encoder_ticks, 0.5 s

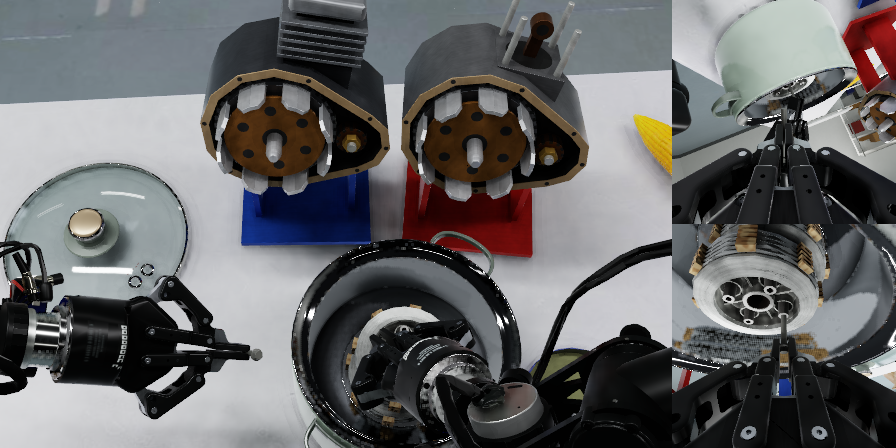R joints 98 -3 -26 105 141 12 45, 360 25 133, 53 33 -78, -53 85 0, 10. L joints -83 54 35 -85 -53 -43 31, 328 170 191, 13 -84 -53, 93 -9 36, 4. Camera 96 67 902, 46 1 -89, 3 -100 0
3165,2012,1756,3239,3651,2181,2555,10,1099,2666,2442,1081,1446,1559,2396,4

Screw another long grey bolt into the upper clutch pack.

3163,2010,1754,3243,3649,2181,2552,0,1104,2680,2469,1053,1333,1553,2393,0
